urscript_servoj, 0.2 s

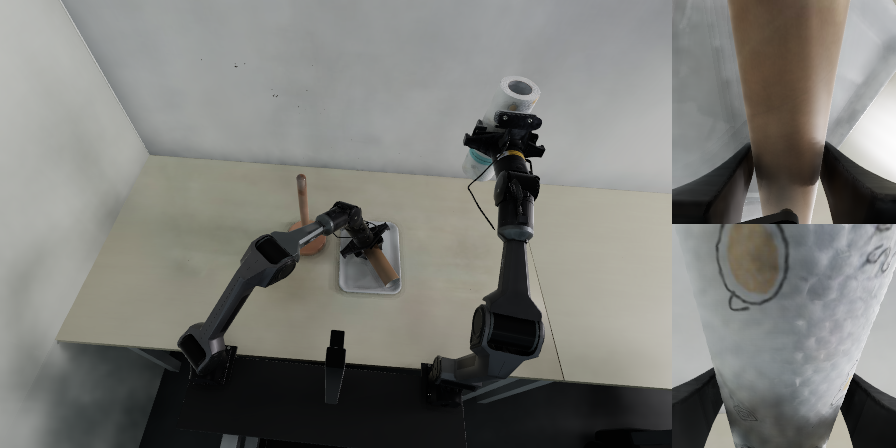R joints -3 86 -93 2 25 -1, 472 -349 479, 97 -11 -22, -11 -99 0, 80. L joints -42 140 -114 -23 54 -59, 370 -109 46, 1 -41 -91, 49 -79 36, 49. Camera -178 -15 1030, 54 2 -84, 8 -100 2
servoj([-0.0566, 1.4973, -1.6267, 0.0308, 0.4282, -0.0180]) # right
rq_move(50) # right
servoj([-0.7276, 2.4487, -1.9855, -0.3972, 0.9368, -1.0248]) # left
rq_move(129) # left

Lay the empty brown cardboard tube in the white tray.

servoj([-0.0411, 1.5032, -1.6319, 0.0036, 0.4250, 0.0096]) # right
rq_move(155) # right
servoj([-0.7312, 2.4374, -1.9692, -0.3869, 0.9308, -1.0283]) # left
rq_move(87) # left
